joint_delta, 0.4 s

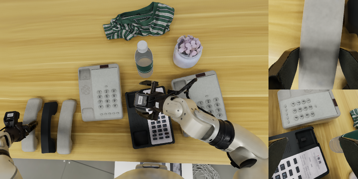R joints -38 -30 48 -24 17 56 27, 275 35 142, 32 66 -68, 94 -17 28, 79. L joints -20 75 -68 63 -82 12 -38, 192 471 44, 43 10 -90, 12 -99 -5, 53. Camera 151 -9 700, 26 11 -96, 2 -99 -11

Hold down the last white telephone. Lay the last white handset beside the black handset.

R500503490491500492495501 L494457493584515483476459
